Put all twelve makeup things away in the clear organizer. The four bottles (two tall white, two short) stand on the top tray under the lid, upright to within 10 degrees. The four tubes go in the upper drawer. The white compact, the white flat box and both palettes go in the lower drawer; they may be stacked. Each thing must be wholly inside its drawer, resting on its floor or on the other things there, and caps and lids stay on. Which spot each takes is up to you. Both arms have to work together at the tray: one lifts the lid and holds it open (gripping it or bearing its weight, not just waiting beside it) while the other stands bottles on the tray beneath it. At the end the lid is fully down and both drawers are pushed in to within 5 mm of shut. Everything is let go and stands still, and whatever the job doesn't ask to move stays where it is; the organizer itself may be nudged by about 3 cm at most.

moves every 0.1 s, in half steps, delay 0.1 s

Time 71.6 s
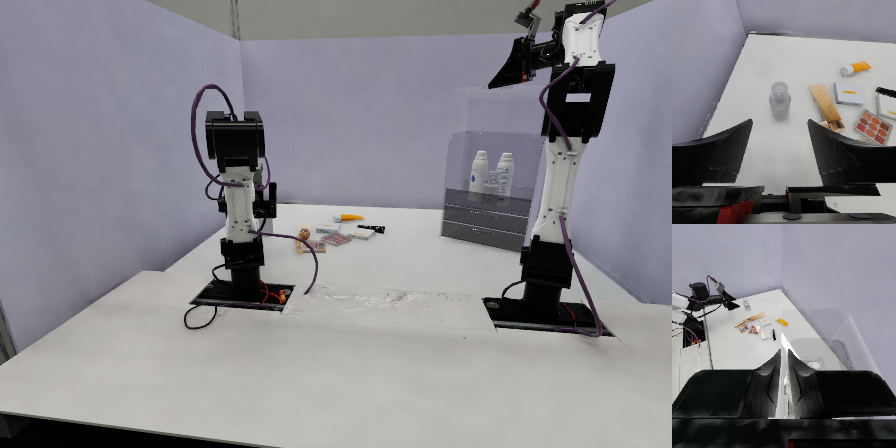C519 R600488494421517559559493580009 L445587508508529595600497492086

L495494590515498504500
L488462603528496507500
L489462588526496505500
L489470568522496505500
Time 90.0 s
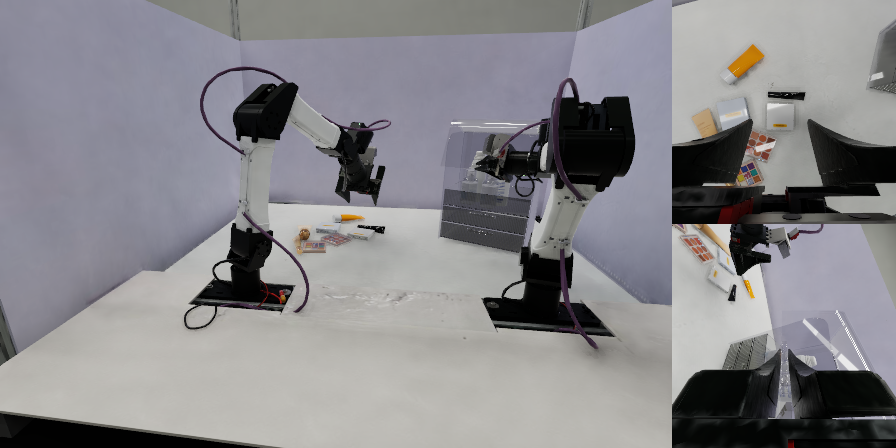C519 R593540485427506568525410535009 L522574520530563571592501460085

R510516513502506497492 L493516477495502503500
R510516513501506496492 L496508482
R510516513501506496492 L496508482
R510514513500506497492 L496508482
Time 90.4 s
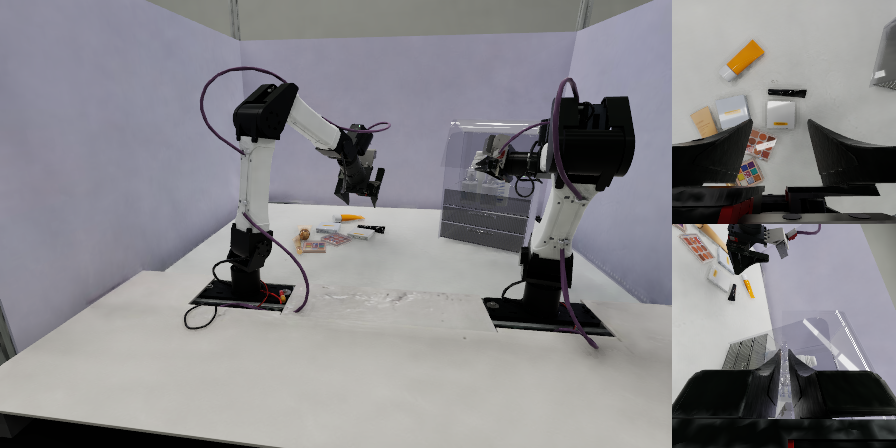C519 R593540485427506568525409534009 L521575519530564571592501460085

R510512513500506497492 L496508482
R510512513500506497492 L496508482
R510512513500506497492 L496508482
R510512513500506497492 L496508482
R510512513500506497492 L495506483
R510512513500506497492 L495506483
R510512513500506497492 L495506483
R510512513500506497492 L494508485
R510512513500506497492 L494508485
R510512513500506497492 L494508485
R517534521512506492492 L494508485
R524558531524506483492 L494508485
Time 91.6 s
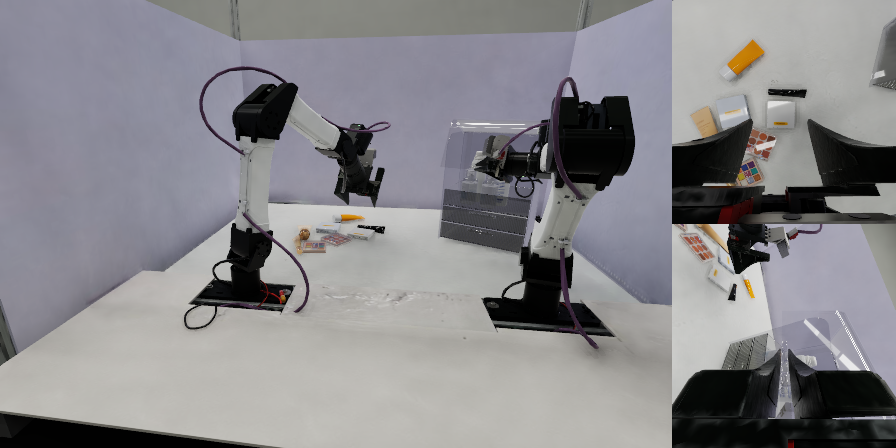C519 R593542486427505568523408532009 L521575519530564571592501460085

R530574539533506475492 L494508485
R533572542537508473492 L496508486
R536562541537508473492 L497506490
R537556540537510476492 L499506494
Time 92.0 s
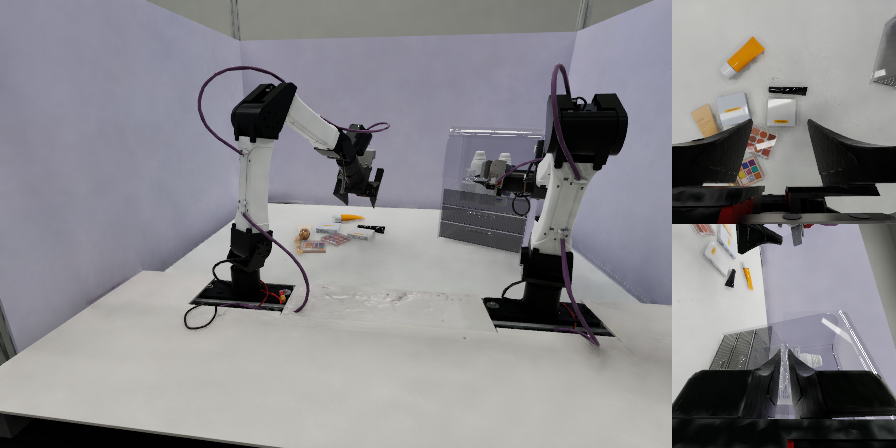C519 R596553491427503568511402517009 L520575518530565570592501460085

R536548539533510478492 L501506496
R536542539532510479492 L501504496
R527524527522510485536 L500504497
R520512516515510491536 L500504497
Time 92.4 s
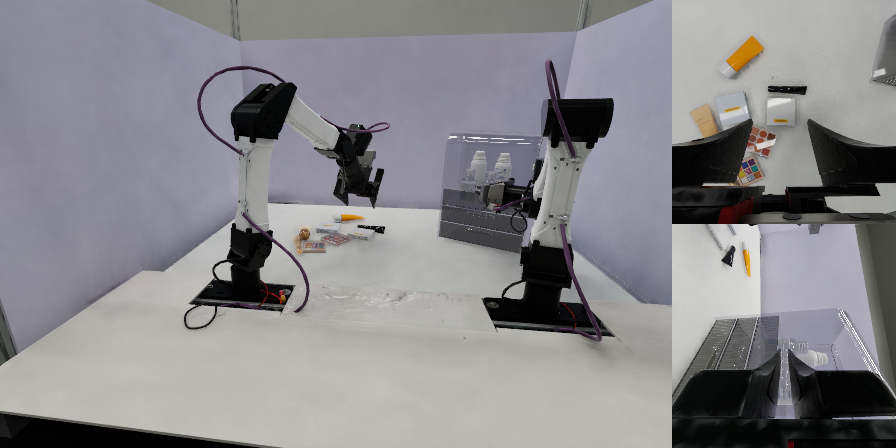C519 R598559495425501566503400504027 L521575518530565570591501460085

R518502509508510496531 L500504497
R527502514504516498500 L500504497
R532510518499520502500 L500504497
R537514521495524503500 L500504497
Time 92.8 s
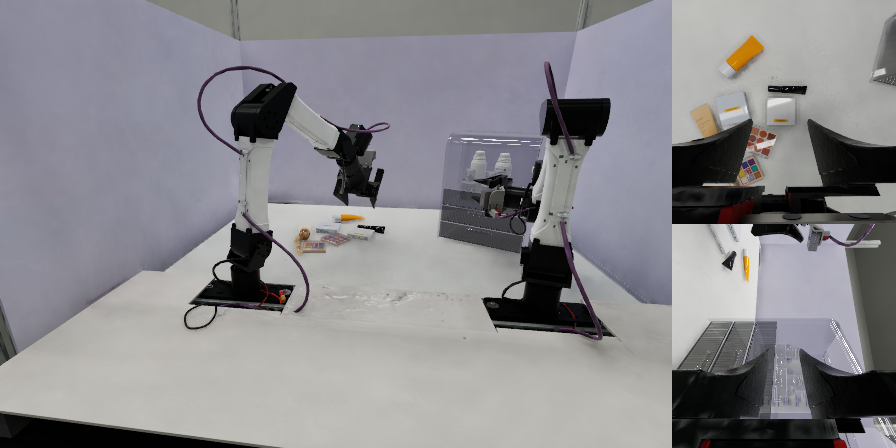C519 R596558493422499563500400499044 L520575518530565570591501460085

R538516523493524505500 L500504497
R538518523493526505500
R538518523493526505500
R523518500491528505500
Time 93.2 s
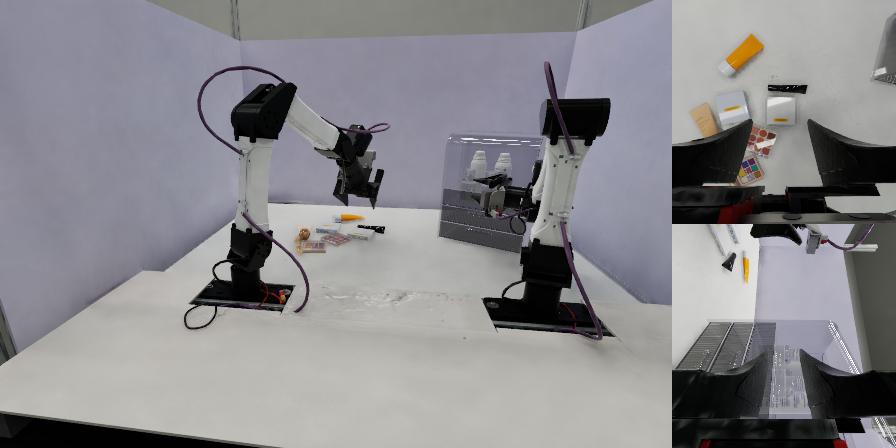C519 R596557493422499562499400497044 L520576517530565570591502460085

R505518474491530505500
R500516467491530505500
R514502470490546503500
R533500480484564500500
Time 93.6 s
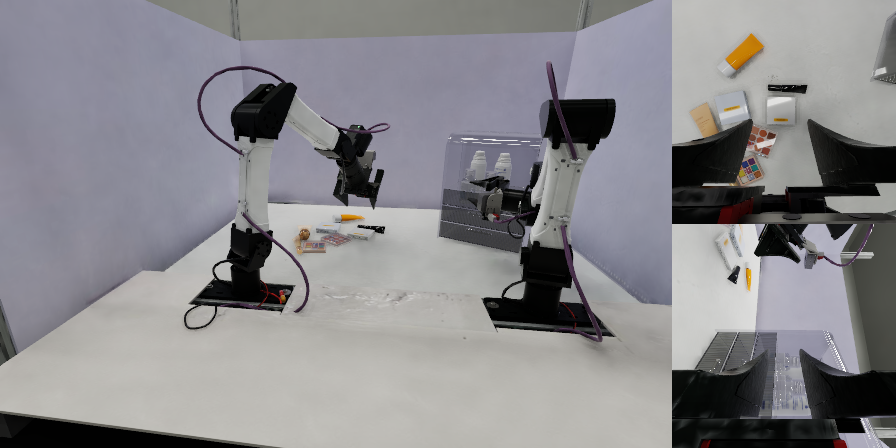C519 R589555484422499563498400495044 L520576517530565570591502460085

R548506482478580503500
R558516485472586503500
R572548499461592507500
R584580510451598510500
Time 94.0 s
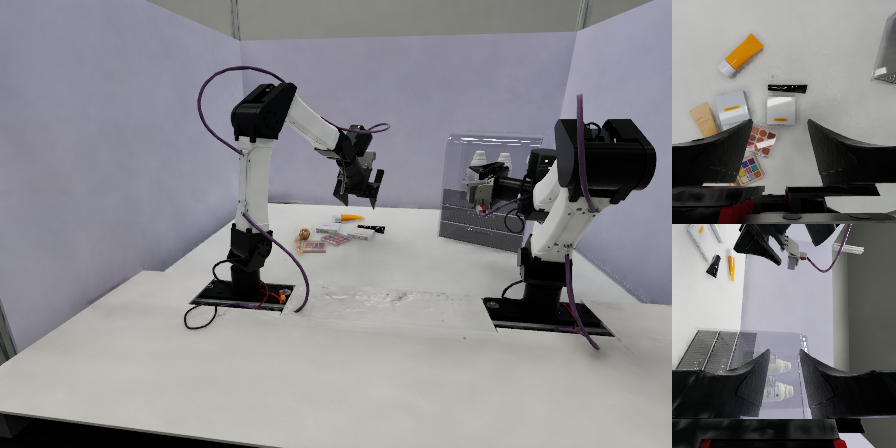C519 R586544476436494577495401489044 L520576517530565570591502460085

R588608518447600509500
R592622522448604505500
R599632527453606501500
R599608523463592499500
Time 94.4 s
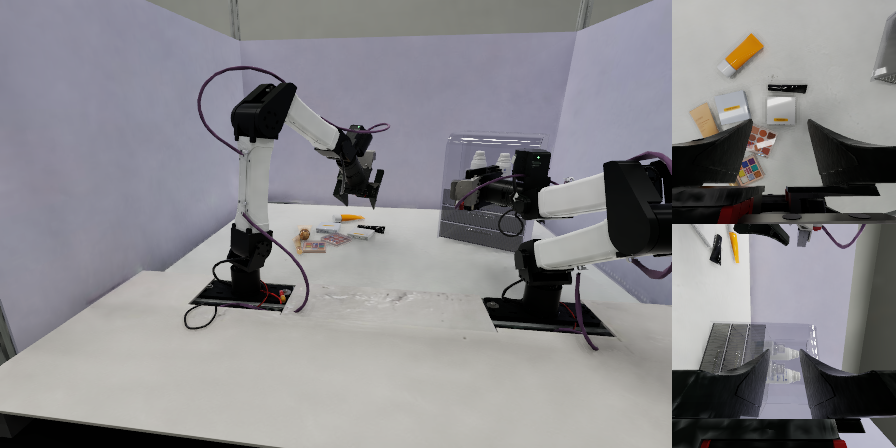C519 R585552477453506588497400504044 L520576517530565570591502460085

R601604521471594498500
R598600524480594497500
R593600528485594496500
R588572524497584498500
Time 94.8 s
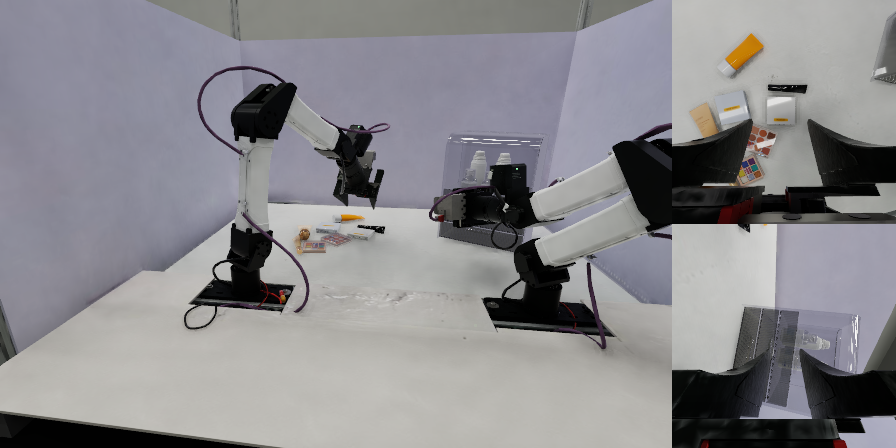C519 R587572480475526593494404526044 L520576517530565570591502460085

R588544524509584502500
R583516525522580505500
R571508526523576506500
R562496521523564506500
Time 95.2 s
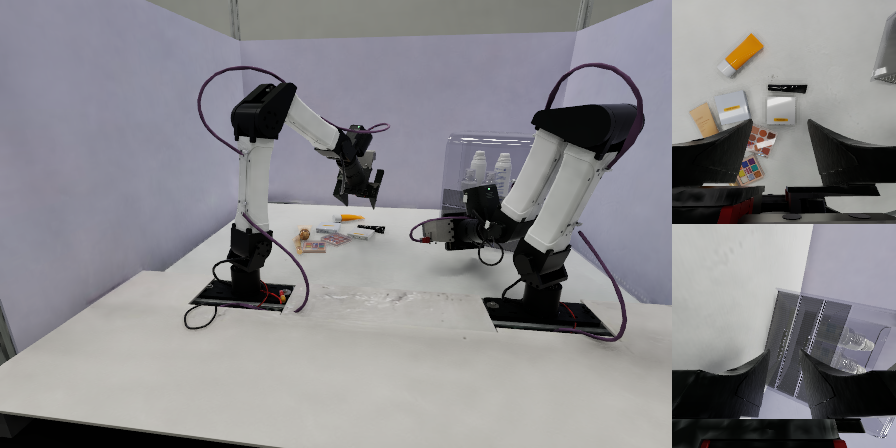C519 R591589482498538593493408538044 L520576517530565570591502460085

R563472530529558508500
R561464533529552508500
R560478530522548505500
R561486523516544502500
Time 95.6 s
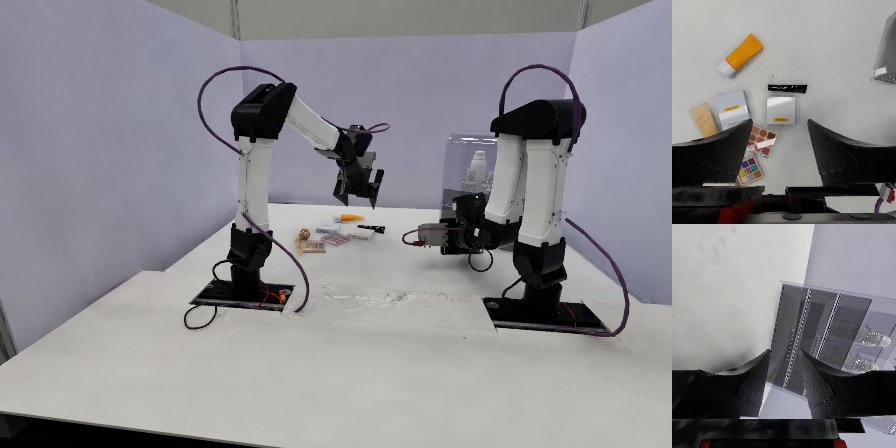C519 R592590487508533594499406533044 L520576517530565570591502460085

R562488518514544501500
R561490513513542500500
R560492512513540500500
R560492512511540499500
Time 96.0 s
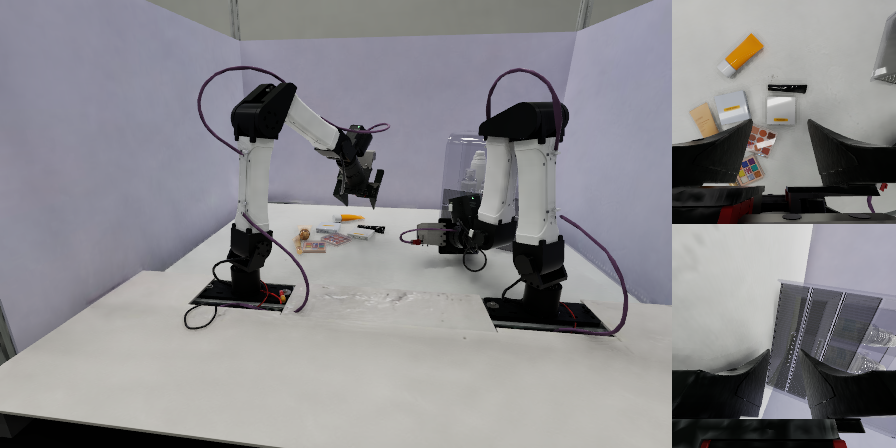C519 R593592490512532594501405533044 L520576517530565570591501460085

R561492510511540499500
R558488507511538499500
R556486501511536499500
R555484498511534499500
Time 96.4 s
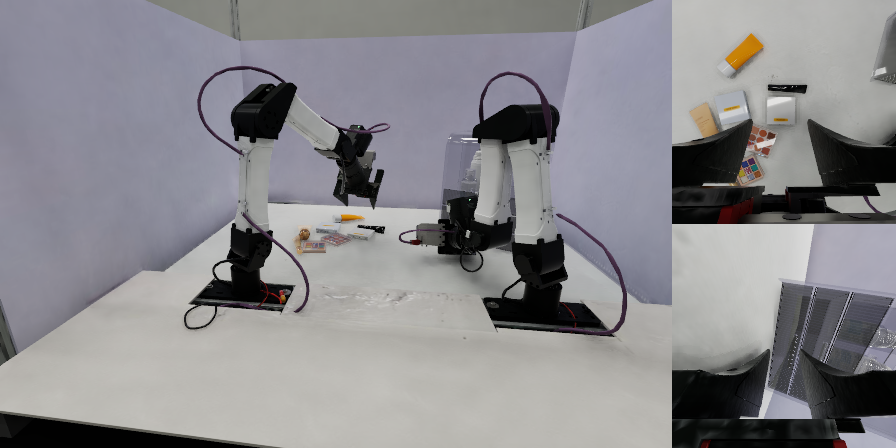C519 R594593491514532594502405532044 L520576517530565570591501460085

R554484497511534499500
R554484497510534497500
R554486497510534497500
R554486497510534497500
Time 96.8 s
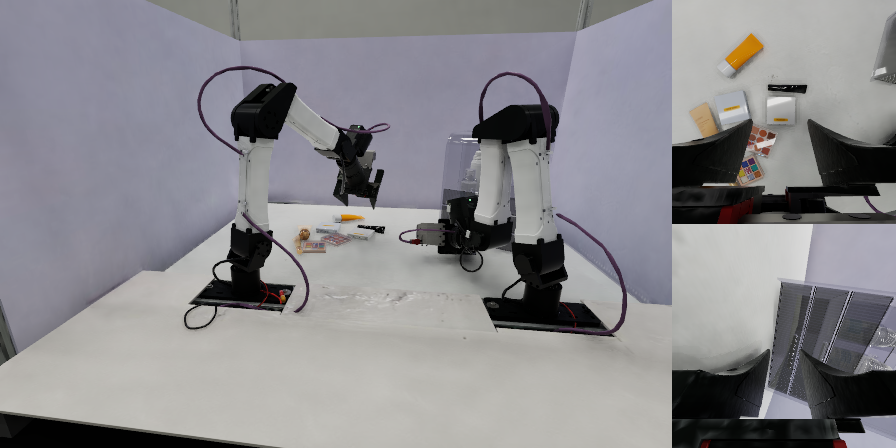C519 R594592491514532594503405532044 L520576517530565570591501460085

R554486497510534497500
R554486497510534497500
R554486497510534497500
R554486497510534497500
R549486496508532496500
R542486492508526496500
R530488491505520497500
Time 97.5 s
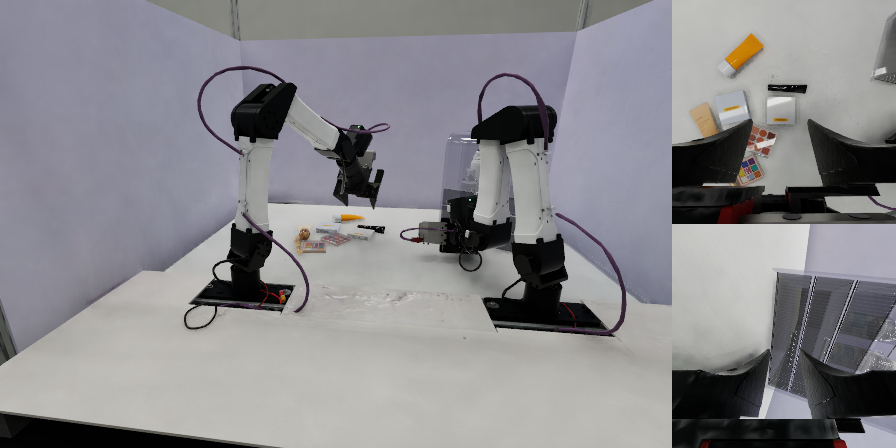C519 R597592492520530593506405529044 L520576517530565570591501460085

R526492490504516495500
R526494490502516494500
R526494490502516494500
R526494490502516494500
R524494489501516496500
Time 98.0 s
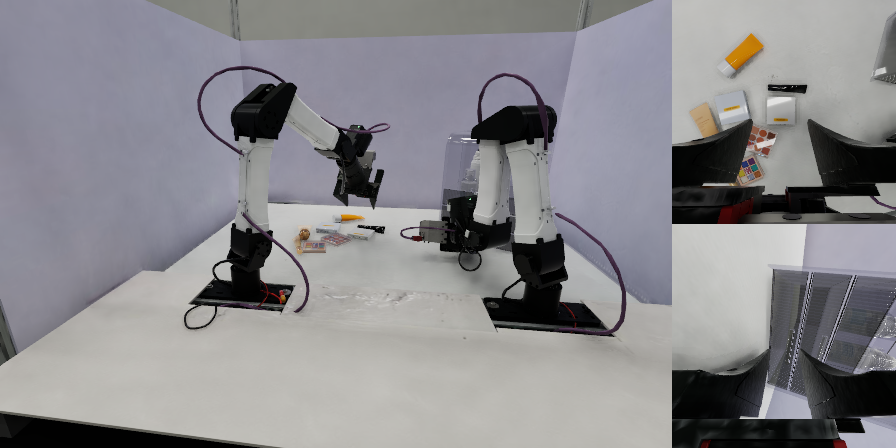C519 R598591492521529593506404528044 L520576517530565570591501460085

R523494490501514496500
R523494490501514496500
R523494490502514494500
R523494490502514494500
R523494490502514494500
R523496490501514496500
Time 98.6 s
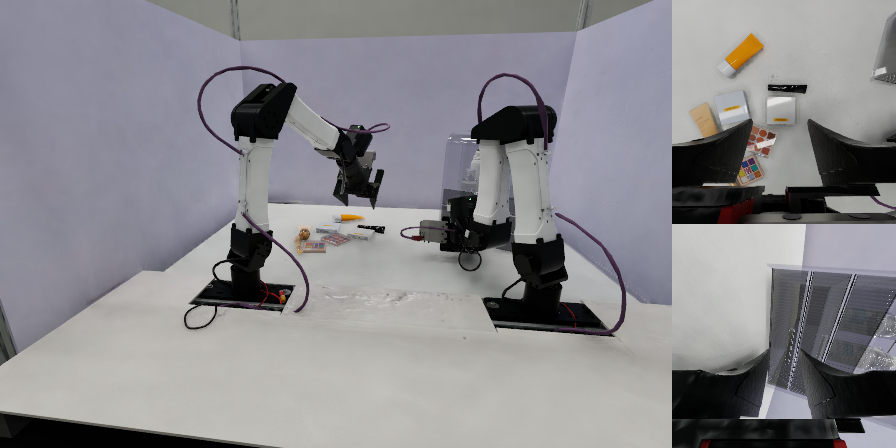C519 R598591492521529593507404528044 L520576517530565570591501460085

R523496490499514494500
R520496491499512494500
R520496491499512494500
R519498492499512494500
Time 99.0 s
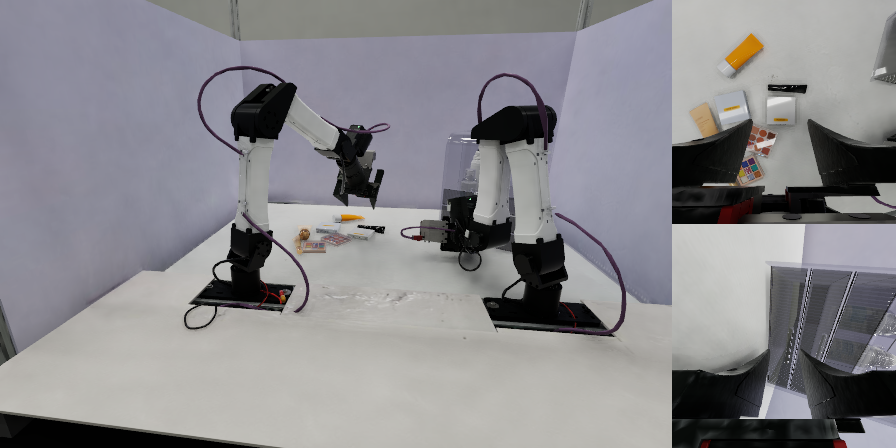C519 R598591492523528593507404527044 L520576517530565570591501460085

R519498492499512494500
R519498492499510494500
R517498491501510496500
R516498492499510494500
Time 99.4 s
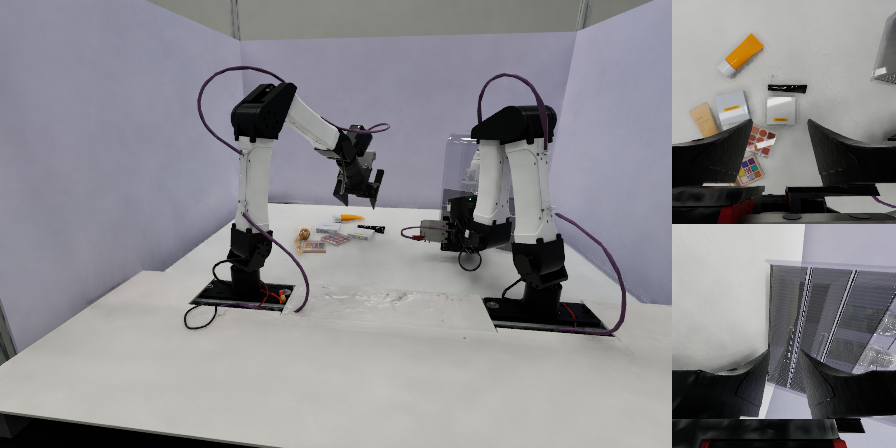C519 R600591492525528593507404527044 L520576517530566569591502460085

R516498492501510496500
R516498492499510494500
R530498501499512494500 L502510501
R539496508499514494500 L502520504
R540496511499514494500 L503522505
R530498511499510492500 L505526509
R519500508497506490500 L508528512
R519502505496506492500 L507532513
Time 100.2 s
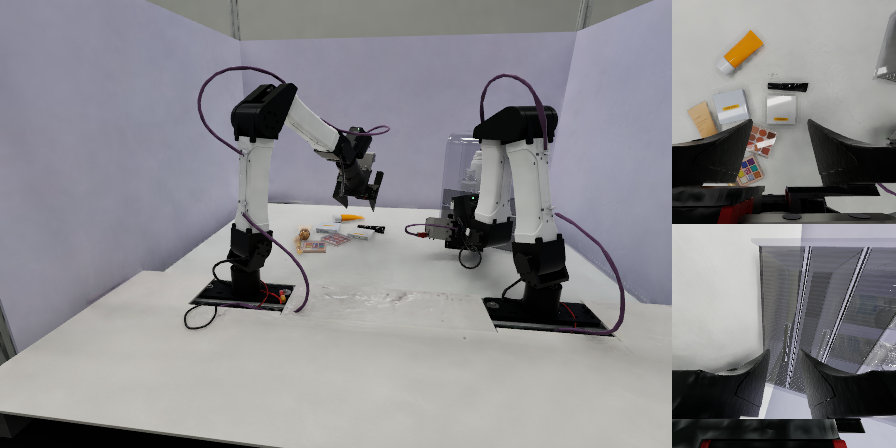C519 R604591494529528592508404526044 L520577517530565570591501460085

R518498504498506493500 L507532511
R513496503499504494500 L505532509
R515496504499504494500 L505530509
R516496505499504494500 L506534512
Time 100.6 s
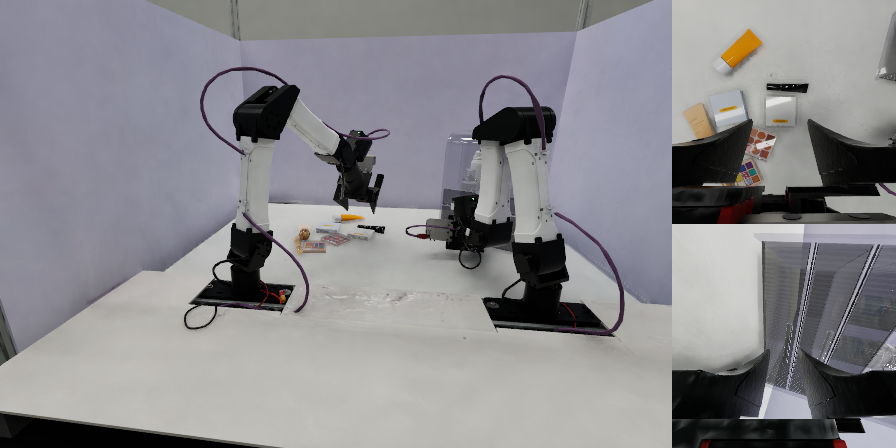C519 R604591494529528592507404527044 L521580517530565570591501459085

R516496505499506494500 L506536512
R516496505499506494500 L505532509
R515496504499506494500 L505524507
R515496504499506494460 L505518507
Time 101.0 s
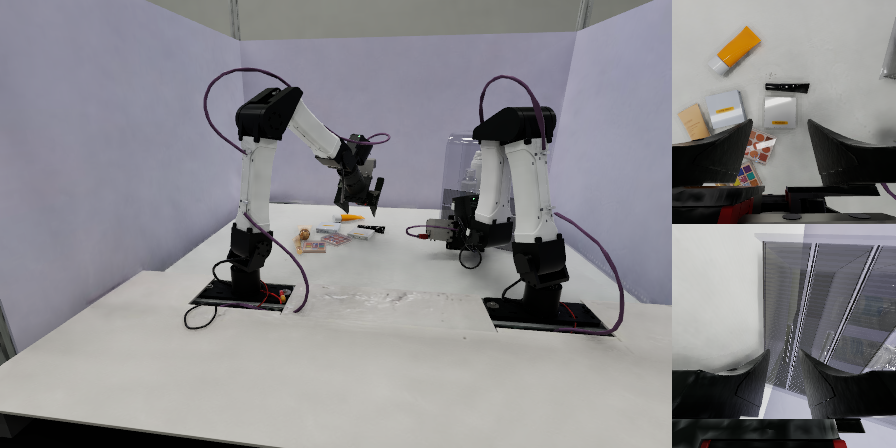C519 R604591494529528592507404527044 L521582518530565570591501459085

R515496504499506494460 L504516508
R513496503499506494469 L502516507
R510500497498504496492 L502518507
R508500499498504496492 L503518505
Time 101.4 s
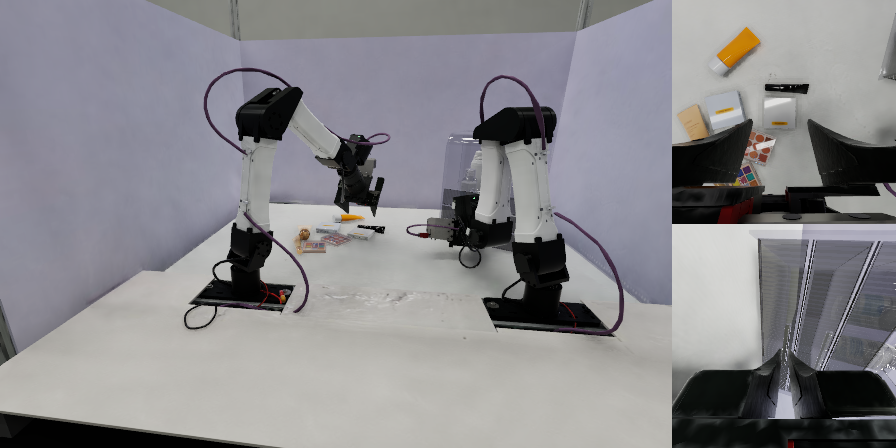C519 R605591495529527592507404526009 L521582518530565570591501459085

R508500499498504496492 L503518505
R508500499498504496492 L503518505
R508500499498504496492 L501518506
R508500499498504496492 L502516504
R510500497498504496492 L500510503
R508500499499504494492 L502504501
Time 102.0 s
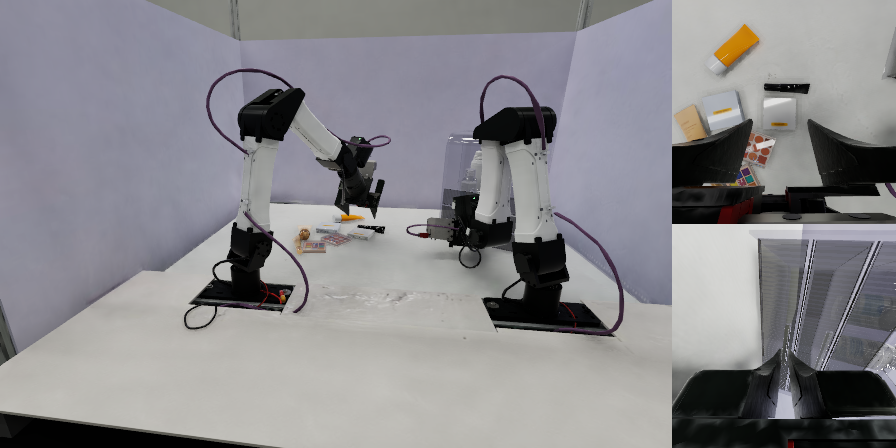C519 R605591495529527592507404526009 L521584518530565569591501459085

R508500499498504493492 L500504503
R508500499498504496492 L500504503
R510500497497504495492 L500504503
R510500497497504495492 L500504500
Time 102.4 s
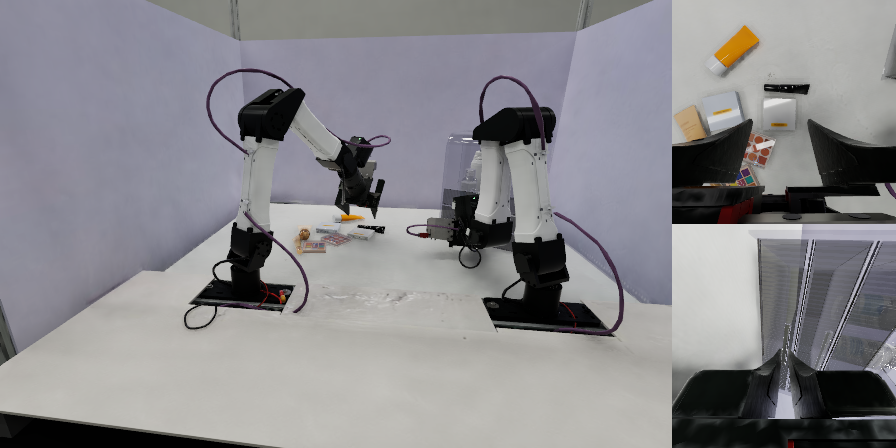C519 R605591495529527592507404526009 L522584519530565570591501459085

R510500497497504495492 L500504500
R510500497497504495492 L500504500
R510500497497504495492 L500504500
R508500499497504495492 L499504502
R510500497497504495492 L499504502
R510500497497504495492 L499504502
R510500497497504495492
R510500497497504495492
R510500497497504495492
R510500497497504495492 L501528506
R508500499497504495492 L501554511
R510500497497504495492 L502574514
R510500497497504495492 L499580517
R508500499497504495492 L499554517
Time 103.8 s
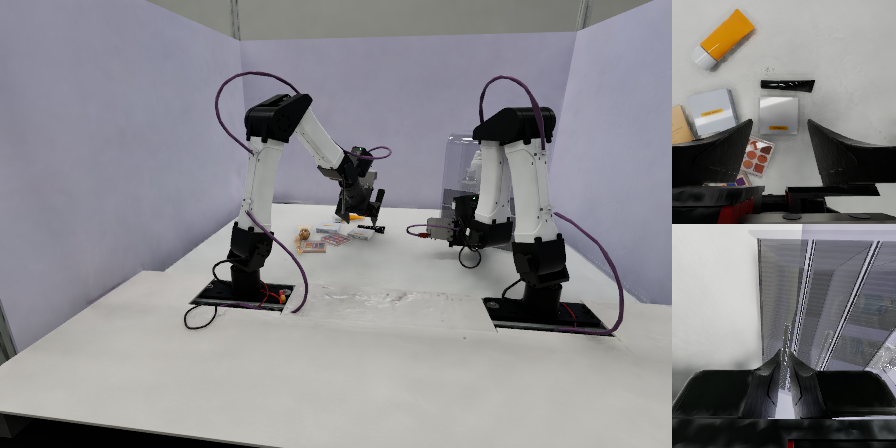C519 R605591495529527592507404526009 L522595518529568568591502459085

R510500497497504495492 L501530518507500495500
R510500497497504495492 L501508518508500493500
R510500497497504495492 L501502518507500495500
R508500499497504495492 L496504515
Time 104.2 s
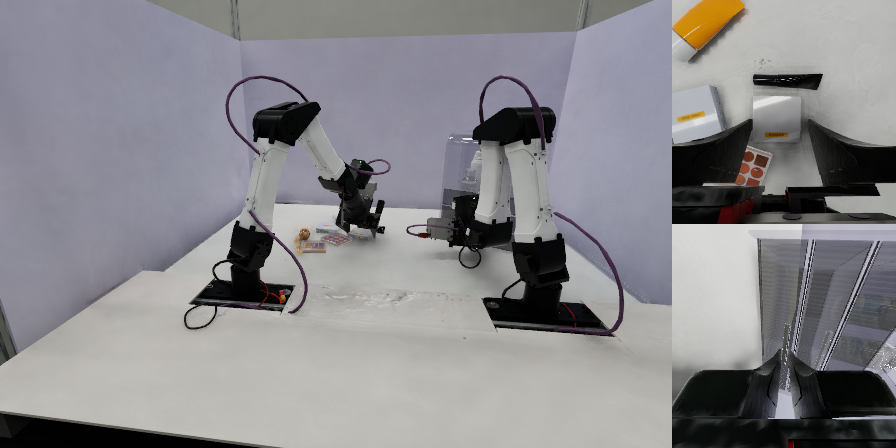C519 R605591495529527592507404526009 L522600519531566568591501459085

R510500497497504495492 L494506511
R510500497497504495492 L492506507502500501467
R510500497497504495492 L491506505502500501467
R510500497497504495492 L489506504500500503476
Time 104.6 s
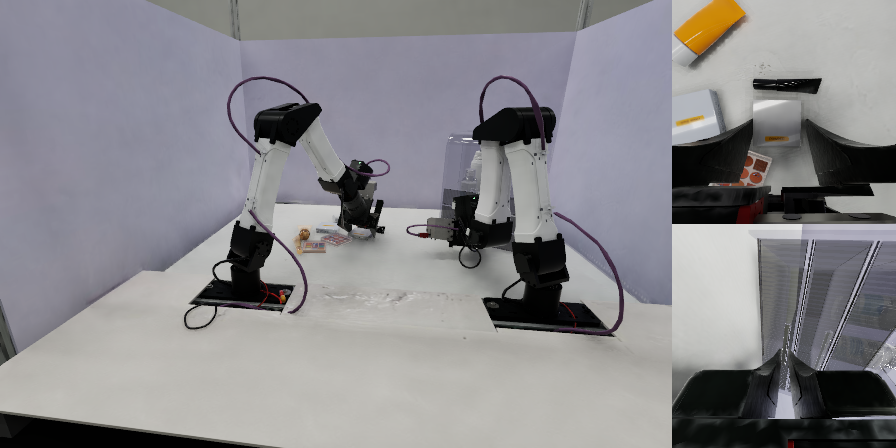C519 R605591495529527592507404526009 L523600520532564570591500459070

R510500497497504495492 L489506504500500503484
R510500497497504495492 L489508504498498503484
R508500499497504495492 L489508504498498503484
R499500492498502496492 L489478504
R488502486498498499492 L489448504
R485502483 L489436504
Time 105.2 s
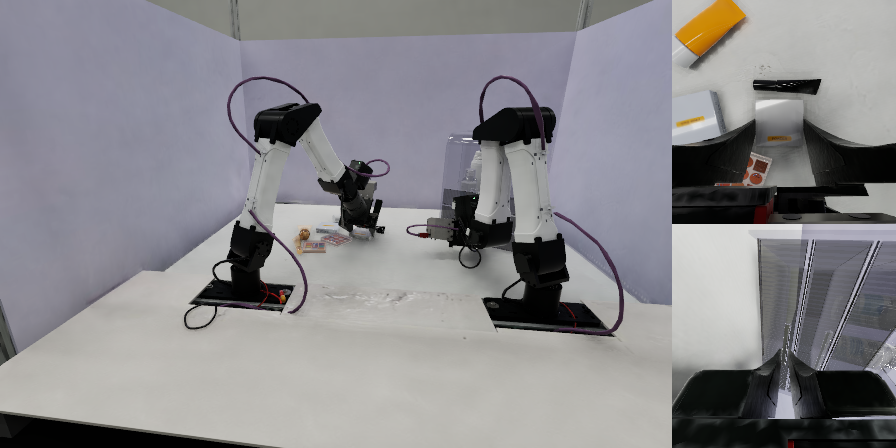C519 R605591495530527592507404526009 L523600520531566569591501458070

R481502469 L501412493
R472502458 L516388487
R470502454 L527378488508496496490
R468502447 L541378477509494495490
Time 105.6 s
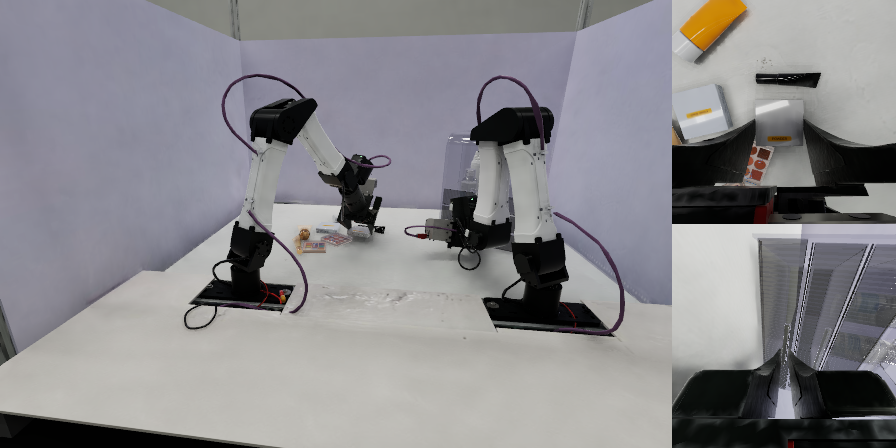C519 R603591492531526592507403525009 L523594517530569566591501458070

R465502444 L549390464508494496490
R462500439 L546402458505490497490
R460500435 L548406456505488497490
R458500434 L546404458507486495490
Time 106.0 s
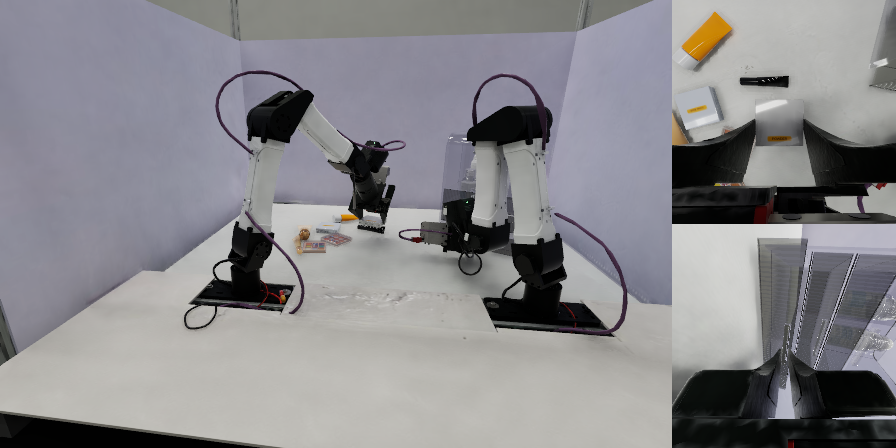C519 R597591485531526592507403525009 L532585510531569566590502456070

R458500434 L545400462508486496490
R461500436 L553404465509486495490
R465500441 L556414468508484496490
R468498447 L558428472507484498490
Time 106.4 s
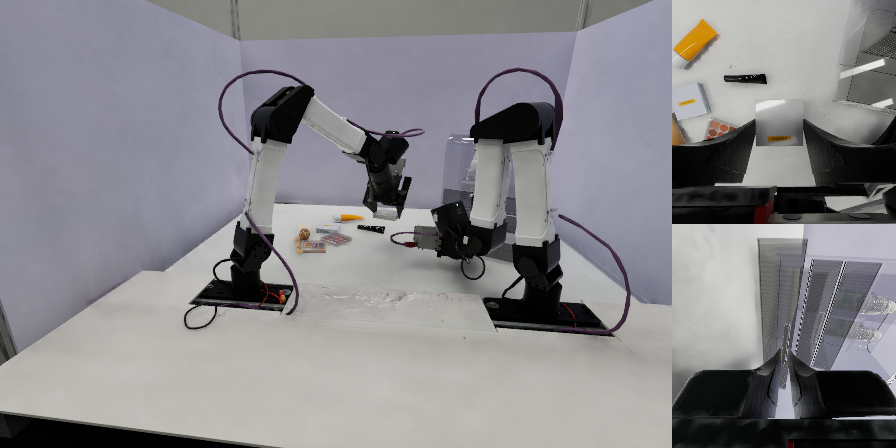C519 R591591476531526592507403525009 L543575502532567568590501457070

R473498453 L563452476504484501490
R477498459 L563476478502484504490
R479498463 L562484480502484504490
R482498468497500495492 L565486485503484502490
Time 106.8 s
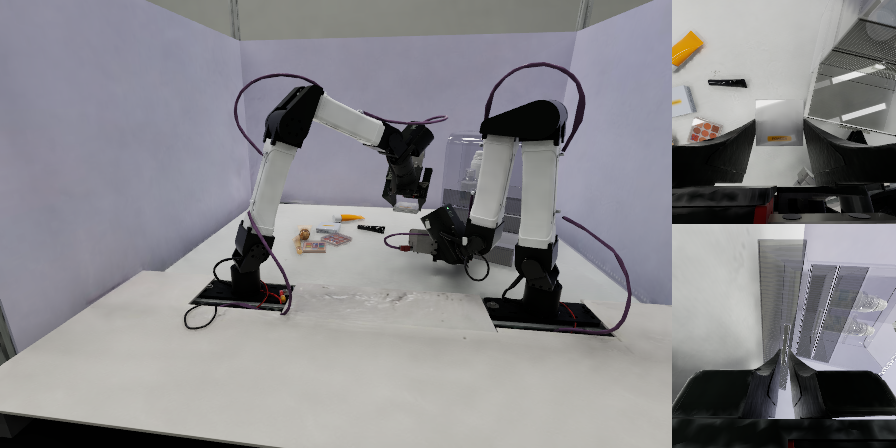C519 R587590470529526592508403525009 L557573497530566568591501459070

R485498470497500495492 L567484489504484501490
R487498474497500495492 L568484495504486501490
R489498476497500495492 L569488496504486501490
R491498480497500495492 L565490495506486502490
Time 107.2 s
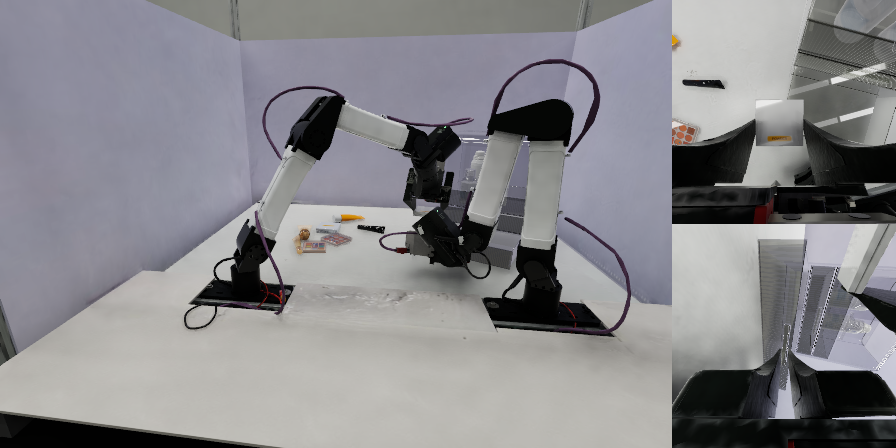C519 R584590467529526592508403525009 L572575494529567569592500461070

R492498481497500495492 L557488496506486502490
R495498483497498495492 L538486497505488504490
R498498486498498493492 L520490501505488504490
R500498490498498493492 L509492505505488504490
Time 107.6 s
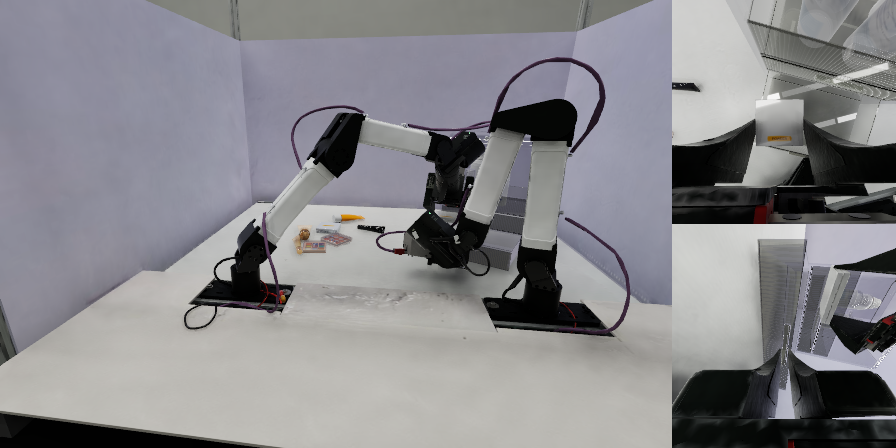C519 R583590466530526592508403525009 L582577491529567569592500461070

R502498491498498493492 L503494505506490502490
R502498491498498493492 L504492508506490502490
R502498491498498493492 L501490508507490501490
R502498491498498493492 L505484509507492501490
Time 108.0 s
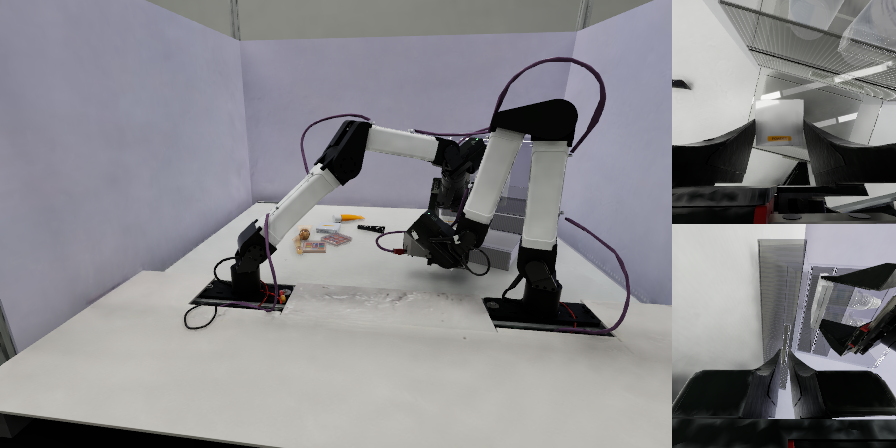C519 R583590466530526592508403525009 L584581491527568569593501463070

R502498491497498495492 L503482510507492501490
R502498491498498493492 L507480508508492499490
R503498492498498493492 L505482507508492499490
R505498494498498493492 L499480507507492501490
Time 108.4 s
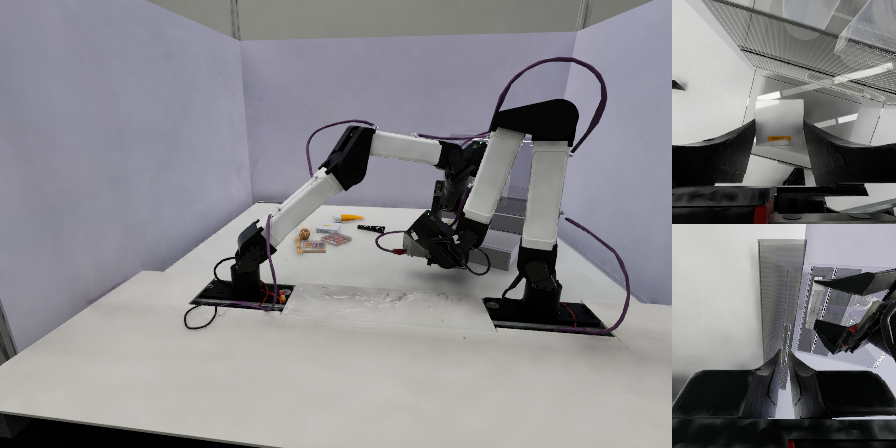C519 R583590466530526592508403525009 L586583491526567569593501464070

R505498494498498493492 L495476509507492501490
R505498494498498493492 L493472509507492501490
R505498494498498493492 L490470510507492501490
R505498494498498493492 L490468510508494499490
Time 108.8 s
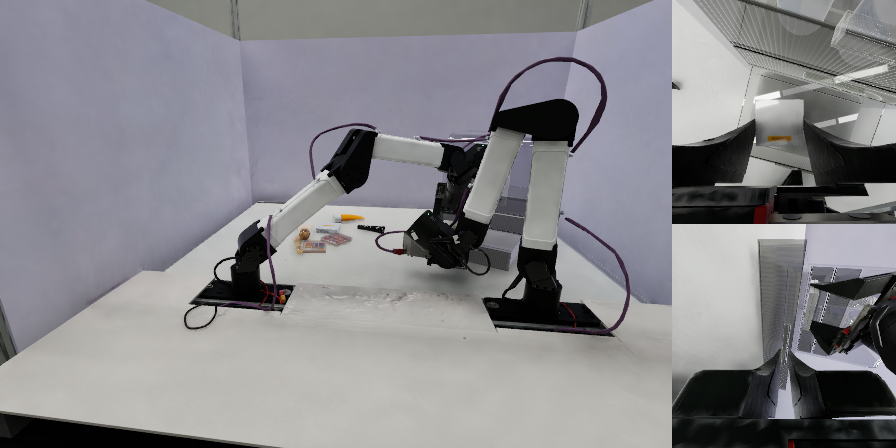C519 R583590465530526592508404525009 L587583491526568569593501464070

R505498494498498493492 L491470511508494499490
R504498495 L491472511508494499490
R505498497 L491472511508494499490
R505498497 L491472511508494499490
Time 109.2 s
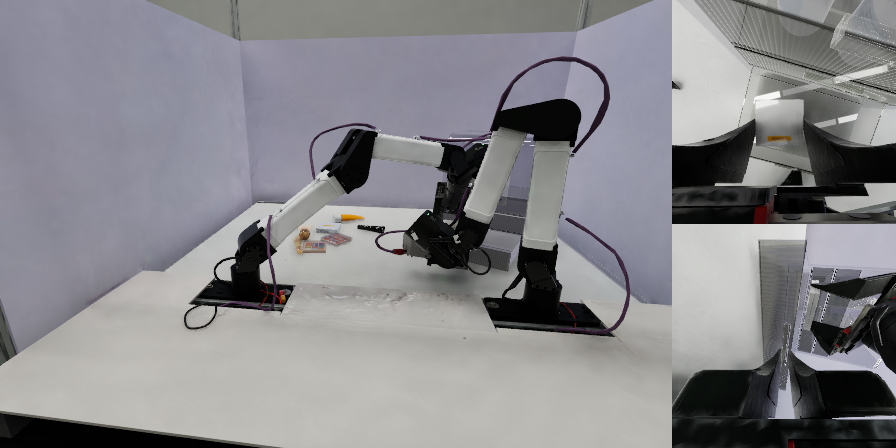C519 R583590465529527592508404526009 L587583491526568569593501464070

R505498497 L491472511508494499490
R505498497 L491472511508494499490
R507498498 L493472509507494501490
R507498498 L493474505506496499490
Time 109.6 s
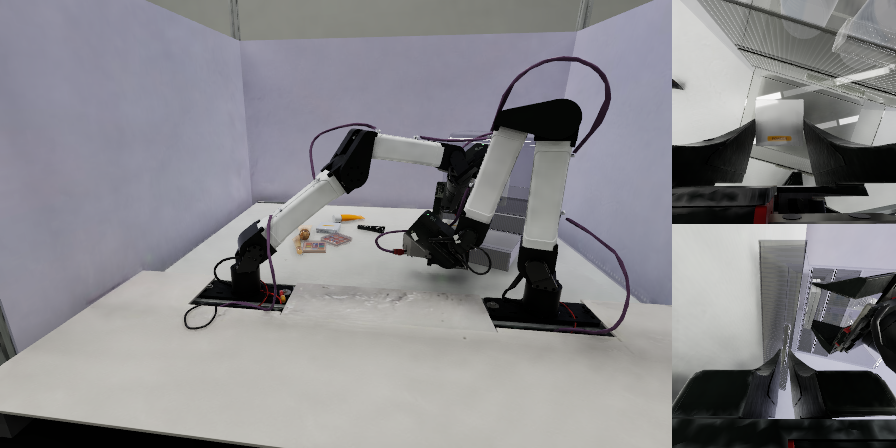C519 R583590465529527592508404526009 L586583492524566571594503465070

R507498498 L496476502
R507498498 L499480502
R507498498 L498480499
R507498498 L500480500
